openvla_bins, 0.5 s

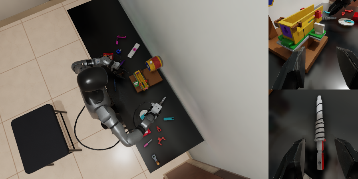R 158 135 1218, 41 -36 84, 81 56 -16, 44. L -65 -103 1231, 82 57 9, -54 81 -23, 45. Camera 1257, 0 -28 -96

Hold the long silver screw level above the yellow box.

130 131 130 129 129 129 142 128 128 128 128 128 128 146
